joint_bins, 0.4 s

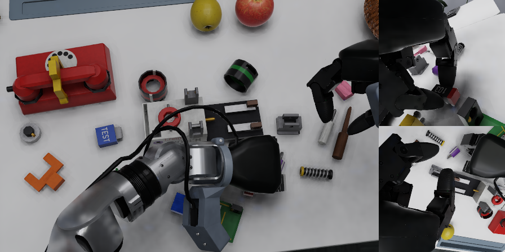R joints -32 -56 11 15 2 -19 65, 255 -190 188, -51 22 -83, 62 76 -18, 25, tips 4 68 127, 3 99 122, -41 42 60. L joints -46 11 -64 34 72 -32 15, 221 -85 14, 17 -5 -98, 28 96 0, 14, tips 7 -73 117, 3 -102 124, -40 -49 61. Camera 54 30 776, 34 -3 -94, -8 -100 0

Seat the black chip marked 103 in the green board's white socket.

134 129 133 115 122 138 124 83 128 128 128 128 128 128 128 128 128 127 140 135 103 117 119 109 0 128 128 128 128 128 128 128 128 128
